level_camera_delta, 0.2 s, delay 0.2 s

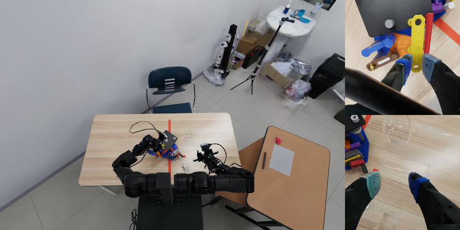R 181 1150 435, -25 64 73, 94 -1 33, 33. L -105 1190 468, 23 96 16, 61 -2 -79, 13. Camera 1359, -1 85 53, 100 1 0

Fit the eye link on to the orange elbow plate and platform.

R500500500500500500501 L497513503500500502487
